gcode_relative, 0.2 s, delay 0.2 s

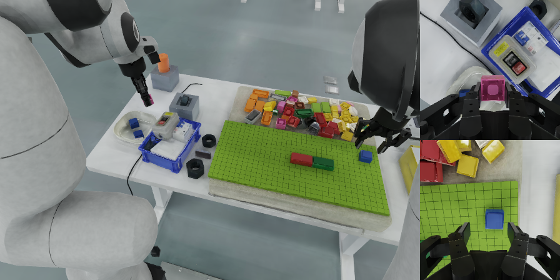R 527 -322 69, 0 4 -100, -4 -100 -4, 54. L 507 393 115, 3 -14 -99, -78 -62 7, 30. Camera -115 2 679, 65 18 -74, 26 -96 0

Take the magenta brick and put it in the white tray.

T1 G91 G1 X0.0 Y0.3 Z0.3 A0.2 B0.0 C0.0 S54.4
T2 G91 G1 X0.4 Y-0.9 Z-27.8 A-0.2 B-0.1 C-0.2 S0.4
